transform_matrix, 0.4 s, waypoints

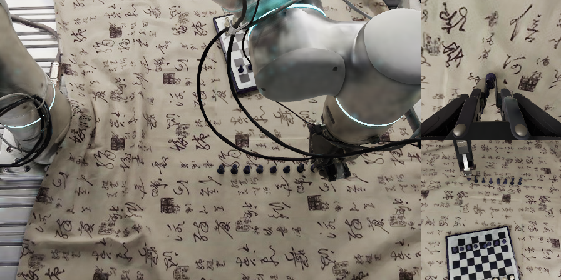R 571 -101 45, 0 0 -100, 24 -97 0, 11. Camera 357 -353 836, -1 37 -93, 100 -1 -1
matrix: 0.971 0.239 0.003 0.571 0.239 -0.971 0.000 -0.101 0.003 0.001 -1.000 0.045; gripper: 0.011

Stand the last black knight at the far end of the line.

matrix: 0.971 0.240 0.004 0.571 0.240 -0.971 0.000 -0.100 0.003 0.001 -1.000 0.043; gripper: 0.000
